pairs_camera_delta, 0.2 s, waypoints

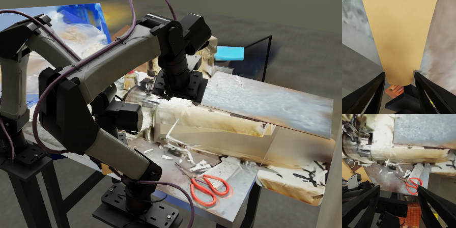R 31 -38 840, 16 48 86, 94 20 -29, 73. L -180 151 980, -1 84 55, 98 -10 16, 56. Camera 677, 0 -84 -55

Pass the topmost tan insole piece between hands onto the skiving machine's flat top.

R: position x=-1 y=+1 z=+0 rotation rx=+0.1 ry=+0.5 rz=-0.4 grip=+1 | L: position x=+2 y=+0 z=-2 rotation rx=-0.1 ry=-0.3 rz=+0.6 grip=-6
